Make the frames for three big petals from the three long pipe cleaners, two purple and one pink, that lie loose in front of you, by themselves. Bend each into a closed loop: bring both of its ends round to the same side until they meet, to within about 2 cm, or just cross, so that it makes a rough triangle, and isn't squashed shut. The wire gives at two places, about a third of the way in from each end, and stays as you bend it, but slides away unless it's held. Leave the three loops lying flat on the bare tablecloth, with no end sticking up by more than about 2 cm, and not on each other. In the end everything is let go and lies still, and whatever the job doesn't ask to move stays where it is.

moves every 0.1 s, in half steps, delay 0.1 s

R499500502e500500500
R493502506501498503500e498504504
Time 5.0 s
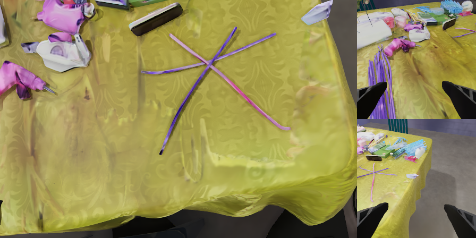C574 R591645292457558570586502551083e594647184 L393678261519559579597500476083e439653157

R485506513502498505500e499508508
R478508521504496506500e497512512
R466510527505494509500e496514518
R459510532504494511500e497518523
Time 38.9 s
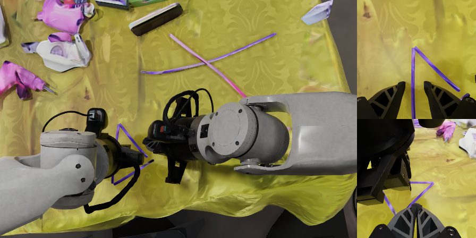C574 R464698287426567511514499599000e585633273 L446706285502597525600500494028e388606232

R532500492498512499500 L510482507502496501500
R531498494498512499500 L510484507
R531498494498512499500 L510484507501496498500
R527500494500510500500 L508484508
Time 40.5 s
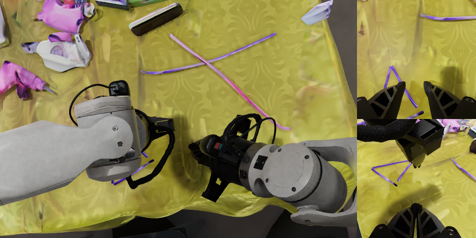C574 R485694283433567532542500591000e603630259 L460697294496597526599499516028e398606248

R527500494498510499500 L522494514500490500500
R527500494500510500500 L522492514500490500500
R527500494501510498500 L520494513499490502500
R525500493500508500500 L523494517500488500500
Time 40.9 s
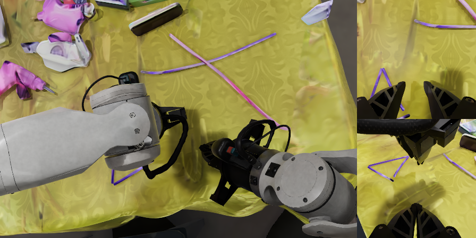C574 R490694282435567536549500587000e606628256 L465696297494597525597500523028e402607253

R524500495498508499500 L524494515500488500500
R526502496499508497500 L521494516500488500500
R522500494500508500500 L524496515500490500500e528486526
R524500495500508500500 L522496514500490500500e530482526
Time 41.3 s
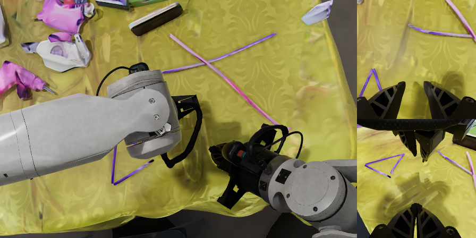C574 R494693282437566540554500584000e609627253 L470695300492597524595500532028e407607258

R522502494499508497500 L519494517500490500500
R517502497501506498500 L517496516500488500500
R513502495 L521494516500488500500
R512502497498504499500 L525496513499490502500
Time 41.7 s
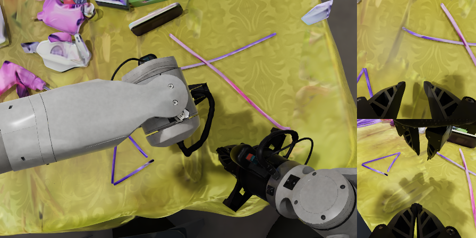C574 R497693281439567542557500582000e611626251 L475694303490597524592500539028e413606262

R512502497 L524496515500490500500
R512502499501504498500 L524496515500488500500
R509502500 L515498511500490500500
R503502497 L517498510500492500500
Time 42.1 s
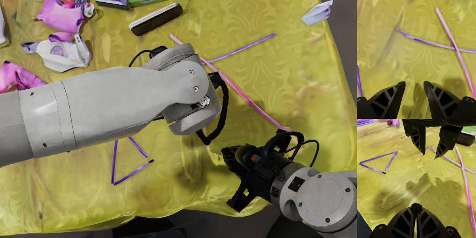C574 R499692281440567544559500581000e611625250 L479694306489597524589500545028e418606266

R503502497 L519498513500490500500
R504502500 L524496515500490500500
R504502500 L520498513498488499500
L522498514498488499500
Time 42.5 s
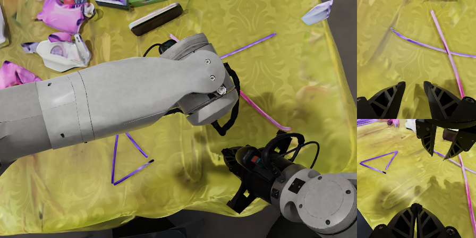C574 R499692281440567544559500581000e612625250 L484693309487597522586500551028e424607268

L522500514500488500500
L524500515500488500500
L522500514500490500500
L522502514500490500500
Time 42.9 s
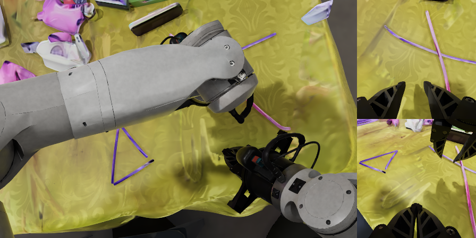C574 R499693281440567544559500581000e612625250 L489693312485596522582499558028e430609270

L523504512498488499500
L522504514498488499500
L520502515500488500500
L520508513500488500500
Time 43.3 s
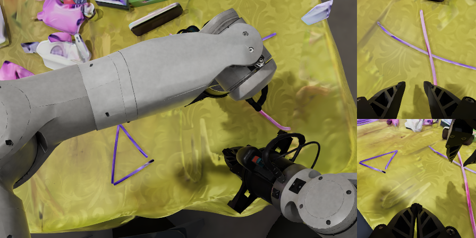C574 R499693281440567544559500581000e612625250 L493694315484597520577499564028e436610272

L521512512498490499500
L519514511497490501500
L519512513500490500500
L511506505500494500500
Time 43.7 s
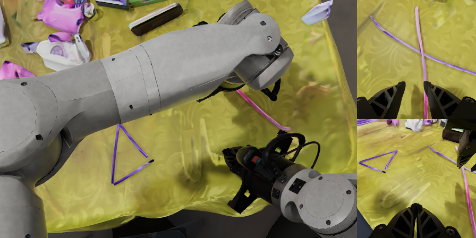C574 R499693281440567544559500581000e612625250 L498696318482597519572500569028e442612273

L505510504
L507514503
L509518504500498500500
L507516505
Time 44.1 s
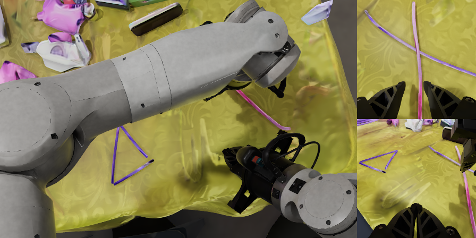C574 R499693281440567544559500581000e612625250 L500699319482597519571499570028e445614273

L503516503
L503514503500498500500e508520497
L502512501e508518497
L503510499
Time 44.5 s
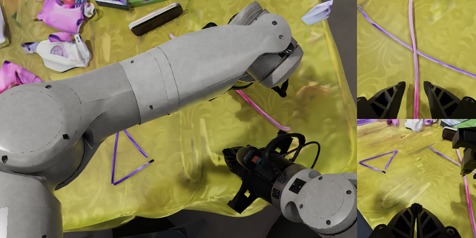C574 R499693281440567544559500581000e612625250 L500702319482597519570499571028e447616273

L502508501
L502510501
L500510500
L498510499
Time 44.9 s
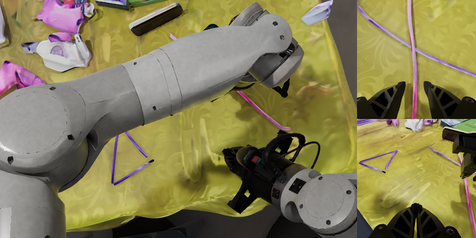C574 R499693281440567544559500581000e612625250 L501703319482597519570499571028e447618272

L498508499
L500508500
L500508500
L498508499
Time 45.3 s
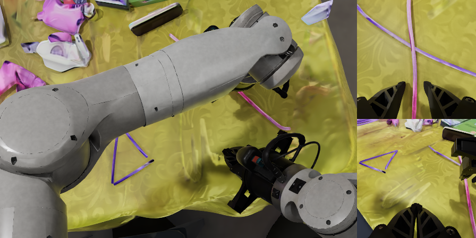C574 R499693281440567544559500581000e612625250 L501705320482597519570499571028e448618272

L498506499
L500506500
L500506500
L498508499
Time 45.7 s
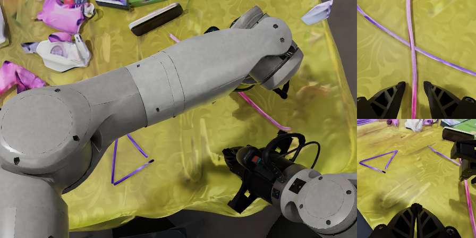C574 R499693281440567544559500581000e612625250 L501705320482597519570499571028e448619272

L498508499
L500508500
L500506500
L498506499
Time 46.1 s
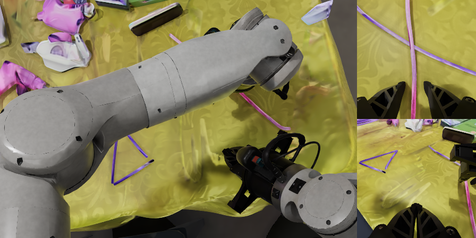C574 R499693281440567544559500581000e612625250 L501707320482597519570499571028e448620272

L498504499
hold
hold
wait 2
L498500499499500502488
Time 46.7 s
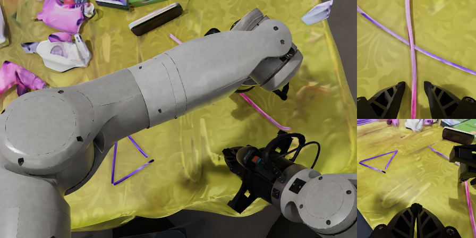C574 R499693281440567544559500581000e612625250 L501707320482597519570499571028e449620272

L498498499499500502488
L498498499500500500477
L500498500500500500483
hold
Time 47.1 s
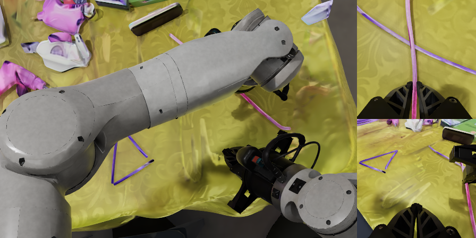C574 R499693281440567544559500581000e612625250 L501707320482597519571500571004e448619272

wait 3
L504490495498512499497
L511480490498526499497
L509482491500522500497
L511486490502524501497
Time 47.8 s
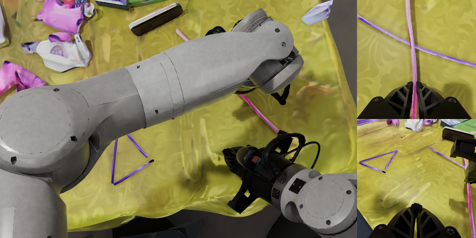C574 R499693281440567544559500581000e612625250 L502704318484597520579500562004e447618272

R499498502 L513486490502532501497
L516486488501536498497
R499500502499498502500 L515488487501536498497
L515490487500536500497
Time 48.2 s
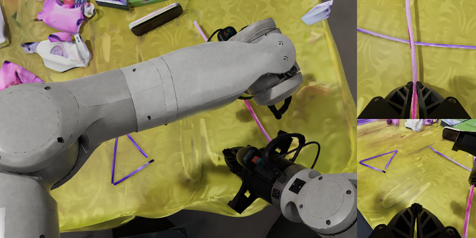C574 R499693280439567543558500581000e612625250 L505702316490597524591500541004e444615273

R501500507 L517490486500536500497
R498500504 L516492488500536500497
R499502502 L515494487500536500497
R497504501 L515494487500534500497
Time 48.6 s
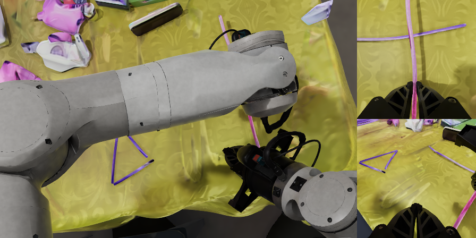C574 R499693281440567543558500581000e612624250 L509700313496597525599500515004e442612273

R497506501500496500500 L515496487500534500497
R497506501 L515496487502536501497
R499508502 L513498486502536501497
R498510499 L515498485500536500497
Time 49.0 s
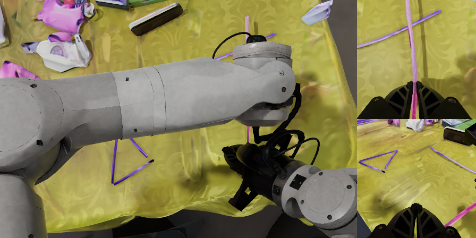C574 R499694282439567543557500582000e612625250 L512699310503597526599500489004e441610273

R498512499 L515500485500536500497
R499516497 L515502487501534498497
R499520497 L513506486500534500497
R499524497 L509510491500524500497
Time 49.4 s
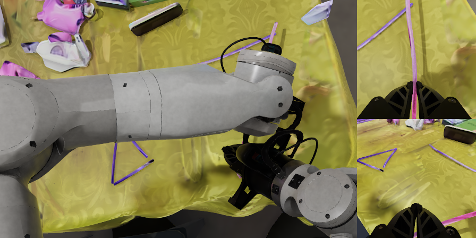C574 R499696282439567543557500582000e611626251 L515700307509597524593500463004e440609273

R499524497498498499500 L507510494500514500497
R500522496 L505510493500510500497
R499518497 L505510493498510499497
R500516496 L504510495498508499497
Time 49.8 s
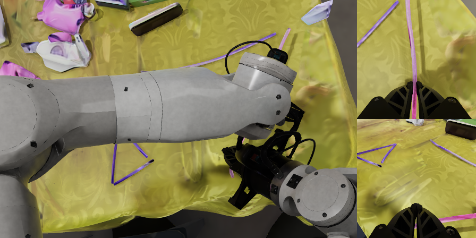C574 R499700282439567542557500582000e610627251 L516702306512597523589500455004e440609273

R499516497 L503510497500506500497
R499512497 L502508496
R500512496 L502508496
R500512496 L501508498
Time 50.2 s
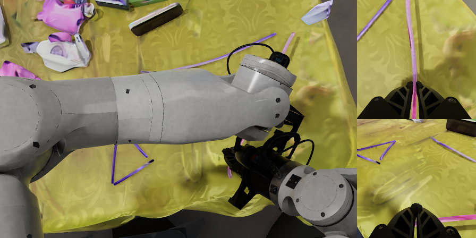C574 R499702283439567542557499582000e610628251 L516703306512597523588500453004e440609273

R500512496 L501508498
R499510497 L503508499
R499510497 L503508499500502500497
R500510496 L503506499
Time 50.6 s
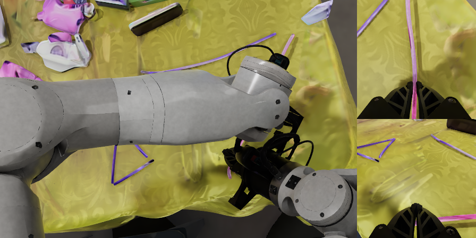C574 R499704283439567542557500582000e609629251 L517704306512597523588500452004e441610273

R500508496 L501506498
R500508496 L501506498
R499508497 L501506498
R497508497 L502504501
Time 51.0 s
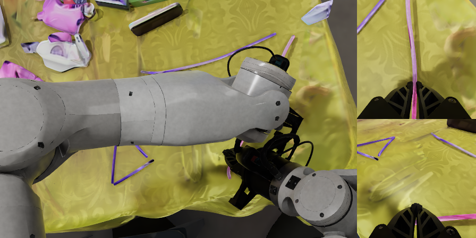C574 R499705283439567542557500582000e609629251 L516705306512597523588500452004e441610273

R497508497 L503506499
R500508496 L503506499
R500508496 L501506498
R500508496 L502504501
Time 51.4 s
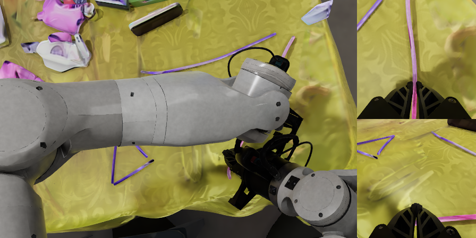C574 R499706282439567542557500582000e609630252 L517706306512597523588500452004e441611273

R499508497 L501506498
R499508497 L501506498
R500506496 L503504499
R500504496 L503502499500502500520
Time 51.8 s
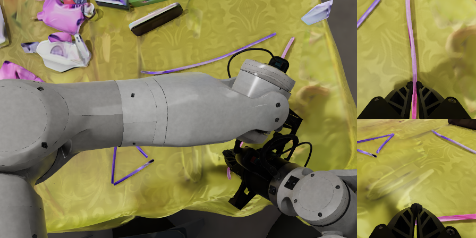C574 R499707283439567542557500582000e608630252 L517707306512597523588500452004e441611273

R500504496 L503502499500502500520
R499504497 L501502498500500500513
R499502497
R500502496
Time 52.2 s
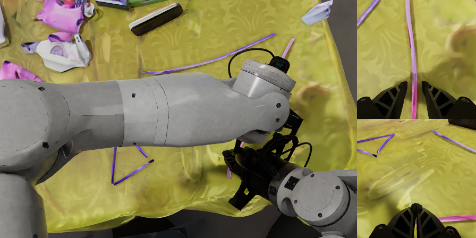C574 R498707282439567542556500583000e608630252 L517707306512597523588500452022e442611273

R501502498
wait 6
R501502498 L500500500500500500478
L500500500500500500478
R512502492 L499498502500500500491
R523502488 L499498502
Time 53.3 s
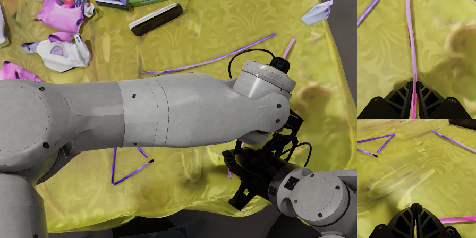C574 R499707282439567542556500583000e609629251 L517707305512597523588500452004e442611273

R528502486
R528502486
R529502489
R532504492
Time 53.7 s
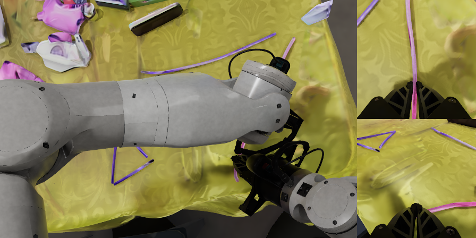C574 R504707279438567542556500583000e612626248 L517707305512597523587500452004e442611273

R533504495
R532504497
R534504502
R535504505
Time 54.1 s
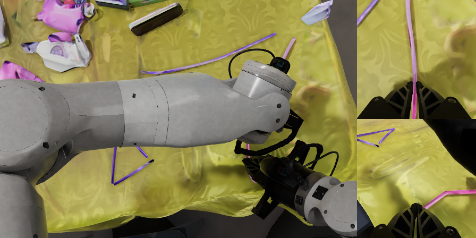C574 R509707279438567541556501583000e615622245 L517707305512597523587500451004e442611273

R536502507
R534502508
R531502514
R532500516
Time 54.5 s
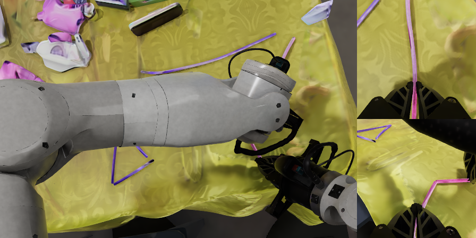C574 R515707279438567541556501583000e617618242 L517707305512597523587500452004e441611273

R535500520
R532500521
R528500526
R528500530
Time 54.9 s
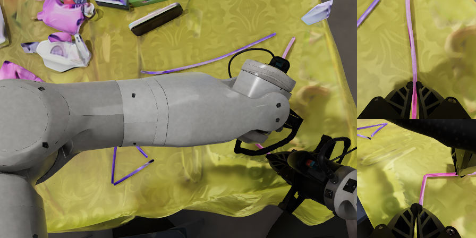C574 R520707281438567540556501583000e619615240 L517707306512597523587500452004e441611273

R528500530
R526500529
R521500531
R519500537
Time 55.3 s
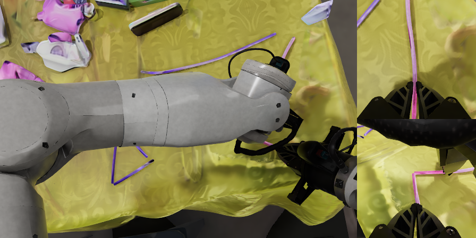C574 R523707285438567540556501583000e619613239 L517707306512597523587500452004e441611273

R515500540
R514500537
R508496517
R503492497
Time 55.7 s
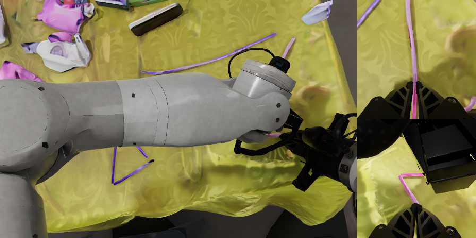C574 R525707290439567541556501583000e620612239 L517707306512597523587500452004e441611273

R505482493
R504470495
R504466500
R500472504
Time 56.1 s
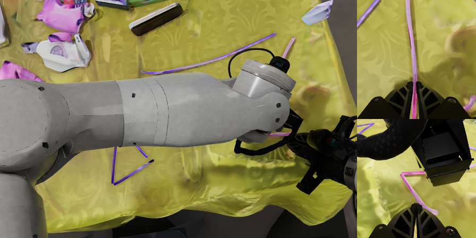C574 R527704288439568541556501583000e621610237 L517707306512597523587500452004e441611273

R502482516 L497500497
R505488528 L496500494
R511492535 L497500492
R509492535 L497500492
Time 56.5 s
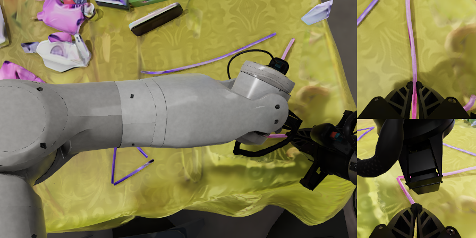C574 R529702291439568541556501583000e621608237 L516707305512597523587500452004e441611273

R506492536 L494502493
R502492536 L494502493
R502492536 L494502493
R500492535 L494502493
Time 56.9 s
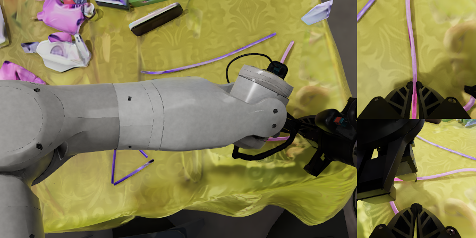C574 R530702297439568541556501583000e621609238 L516707303513597523587500452004e440611273

R499492537 L492502492
R497492536 L492500492
R495492537 L492500492
R495492535 L492502492
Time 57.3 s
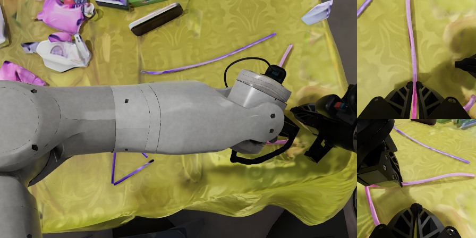C574 R530702303439568541556501583000e620610240 L515707302513597523587500452004e439611273

R491492535 L492502492
R489492535 L492502492
R486492536 L492502492
R489492535 L492502494
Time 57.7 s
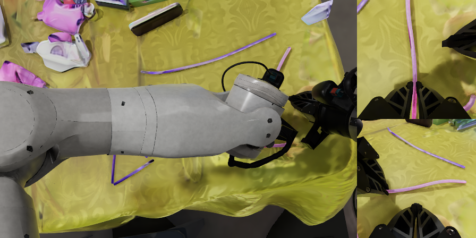C574 R529702308439568541556501583000e618613243 L514707300513597523588500452004e438611272

R485492533 L493502495
R484492532 L494500493
R482492531 L492500492
R484492532 L492502492
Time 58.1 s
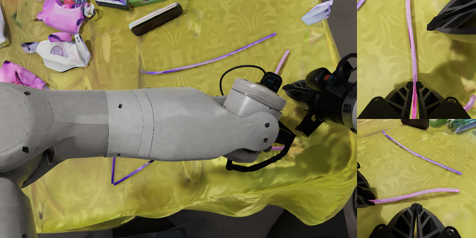C574 R527703314439568541557501582000e616615246 L513707298513597523587500452004e437611272

R481496529 L494502493
R478498530 L494502493
R478498530 L493502495
R481496529 L493502495
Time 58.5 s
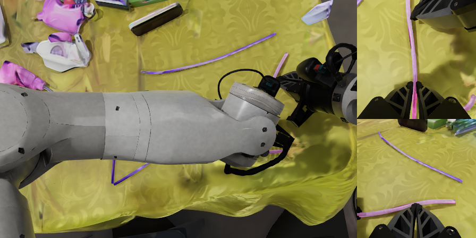C574 R523704318439568541556501583000e614618250 L513707297513597523587500452004e436611272

R484504521 L495502496
R487514519 L495502498
R488520517 L495502496
R496520514 L496502494
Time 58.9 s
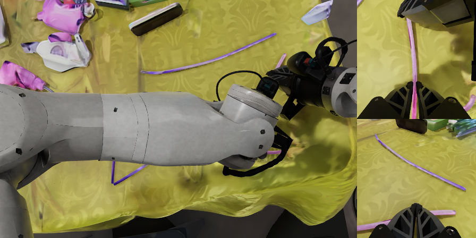C574 R519706321438567541556501583000e612620253 L512707297513596523588500452004e435611272

R509514509 L496502494
R519508506 L498502495
R524504500503500499500
R530502496
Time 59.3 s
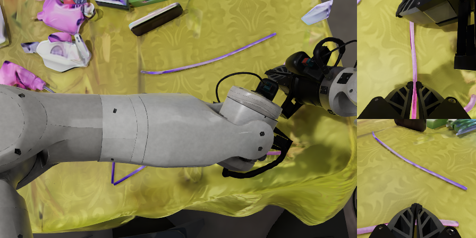C574 R521707321438566541556501583000e611621253 L512707296513596523587500452003e435611272

R533504495
R535504491501500498500 L496502498
R528504482499496497500
R527504479
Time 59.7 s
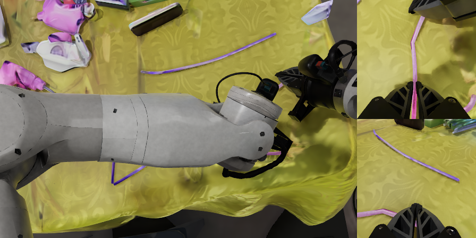C574 R526707319437566541555500584000e614619250 L512707296513597523587500451003e435611272

R519504482
R516504479500498500500
R514502473
R514502469500496500500
